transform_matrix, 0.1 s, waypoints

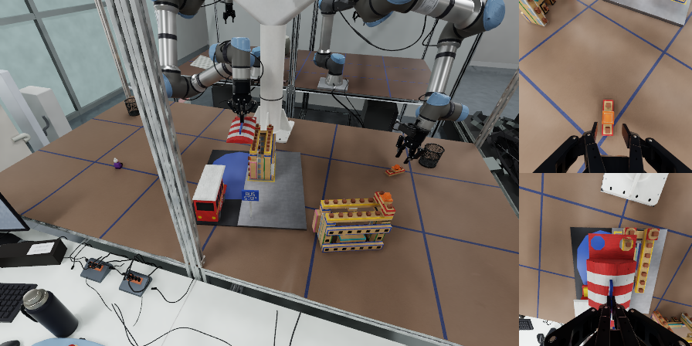R 445 -16 289, 25 6 -97, -22 98 0, 6. L 229 723 81, 15 -21 -97, -81 -59 0, 54. Camera 1442 365 842, -75 -23 -62, -29 96 0
right matrix: -0.943 -0.219 0.251 0.445 -0.211 0.976 0.059 -0.016 -0.258 0.002 -0.966 0.289; gripper: 0.006
left matrix: 0.573 -0.805 0.153 0.229 -0.777 -0.593 -0.210 0.723 0.260 0.002 -0.966 0.081; gripper: 0.054

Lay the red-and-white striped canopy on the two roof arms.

right matrix: -0.942 -0.224 0.252 0.443 -0.215 0.975 0.062 0.054 -0.259 0.004 -0.966 0.274; gripper: 0.000
left matrix: 0.572 -0.806 0.155 0.229 -0.778 -0.593 -0.208 0.723 0.259 -0.001 -0.966 0.081; gripper: 0.053
